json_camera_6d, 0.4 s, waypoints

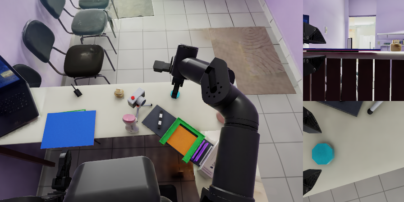R 132 -53 995, 0 45 89, 28 -86 43, 72. L -417 255 892, -7 -89 45, 0 45 89, 24. Camera 919, 0 -45 -89
{"right": {"position": [0.132, -0.053, 0.995], "rotation": [-0.961, -0.245, 0.127, 0.276, -0.858, 0.433], "gripper": 0.072}, "left": {"position": [-0.417, 0.255, 0.892], "rotation": [0.998, -0.063, 0.028, 0.004, 0.452, 0.892], "gripper": 0.024}}

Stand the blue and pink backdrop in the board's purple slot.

{"right": {"position": [0.132, -0.053, 0.995], "rotation": [-0.961, -0.245, 0.127, 0.276, -0.858, 0.433], "gripper": 0.072}, "left": {"position": [-0.420, 0.219, 0.909], "rotation": [0.998, -0.065, 0.027, 0.005, 0.453, 0.891], "gripper": 0.024}}
